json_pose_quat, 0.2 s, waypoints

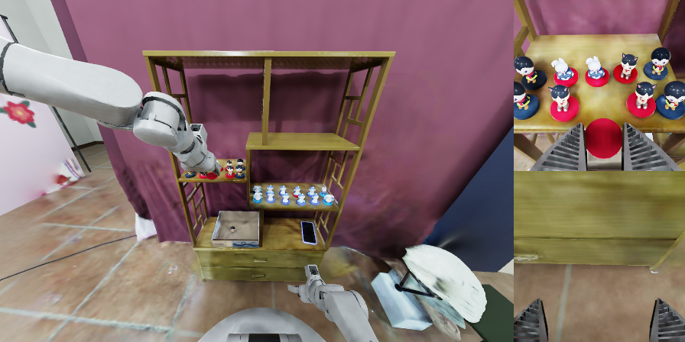R 427 -204 -71, 50 4 -86, 3 -100 -4, 119. L 566 207 502, 70 -1 -72, -1 -100 0, 42. Base. Camera 32 25 784, 89 0 -45, 0 -100 1
{"right": {"position": [0.427, -0.204, -0.071], "rotation": [0.021, -0.965, -0.007, -0.260], "gripper": 0.119}, "left": {"position": [0.566, 0.207, 0.502], "rotation": [0.002, 0.926, -0.006, 0.377], "gripper": 0.042}, "base": [0.000, 0.000, 0.000]}

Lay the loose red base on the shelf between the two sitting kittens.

{"right": {"position": [0.427, -0.204, -0.070]}, "left": {"position": [0.577, 0.207, 0.501], "rotation": [0.001, 0.912, -0.007, 0.410], "gripper": 0.038}}
